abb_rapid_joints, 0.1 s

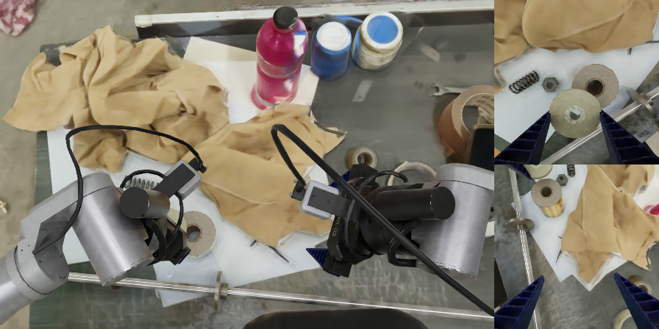R joints -44 -65 44 -134 -68 67 -88, 298 -83 154, 18 49 -85, 94 -34 0, 96. L joints -32 51 -32 -130 53 96 72, 301 159 104, 17 -16 -97, -70 -72 0, 65. Camera 139 34 1096, 26 -1 -97, -3 -100 0
T_ROB_R: MoveAbsJ [-44.1,-65.1,43.6,-134.3,-67.9,67.5,-87.8], vmax, fine, tool0;
T_ROB_R: g_MoveTo 96.5;
T_ROB_L: MoveAbsJ [-31.5,51.2,-32.0,-129.7,53.1,95.6,71.6], vmax, fine, tool0;
T_ROB_L: g_MoveTo 64.8;

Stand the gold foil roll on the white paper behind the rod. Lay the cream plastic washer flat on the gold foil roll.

T_ROB_R: MoveAbsJ [-41.7,-68.4,41.8,-134.8,-70.1,64.6,-90.6], vmax, fine, tool0;
T_ROB_R: g_MoveTo 97.0;
T_ROB_L: MoveAbsJ [-33.5,48.7,-34.4,-129.0,51.7,96.6,71.1], vmax, fine, tool0;
T_ROB_L: g_MoveTo 23.7;
